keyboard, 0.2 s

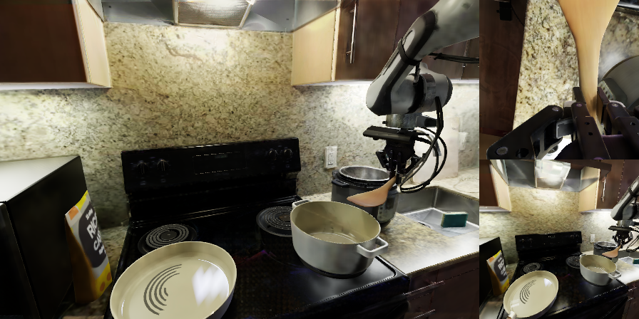R 497 271 718, 4 100 2, -47 0 88, 16. Camera 534, -1 26 97, 100 3 0

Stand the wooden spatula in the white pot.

> a27 f1 s6 i1 e1 l2 x16
